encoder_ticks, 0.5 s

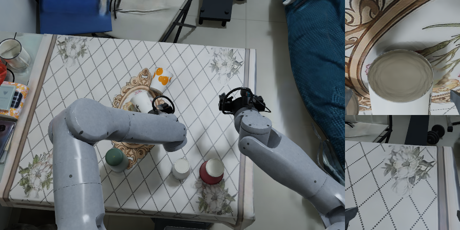R joints -53 -43 33 -113 90 26 -59, 514 -140 183, 76 4 -65, 5 -100 0, 81. L joints 2 -73 47 -89 22 41 -57, 481 170 50, 54 38 -75, -58 82 0, 82. Camera 92 44 1095, 34 3 -94, 8 -100 0
1444,1564,2424,768,3067,2349,1372,81,2072,1216,2585,1035,2294,2510,1403,82

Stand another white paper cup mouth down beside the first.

1444,1564,2424,768,3067,2349,1372,83,2090,1215,2585,1065,2294,2496,1420,83
